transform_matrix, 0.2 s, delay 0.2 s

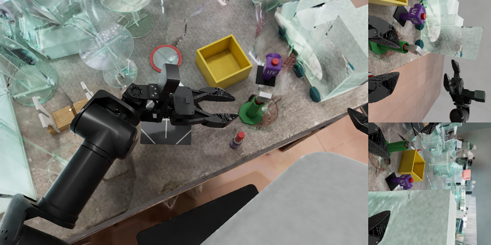R 267 -442 185, 88 38 -28, 40 -92 1, 92. L 359 -157 154, -31 -91 -27, -95 27 17, 44. Camera 171 56 836, 28 -12 -95, -38 -92 0
right matrix: 0.254 0.399 0.881 0.267 0.116 -0.917 0.381 -0.442 0.960 0.006 -0.280 0.185; gripper: 0.092
left matrix: 0.086 -0.948 -0.306 0.359 -0.309 0.267 -0.913 -0.157 0.947 0.173 -0.270 0.154; gripper: 0.044

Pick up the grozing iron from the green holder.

left matrix: -0.223 -0.882 -0.415 0.382 -0.430 0.471 -0.770 -0.208 0.875 0.007 -0.484 0.166
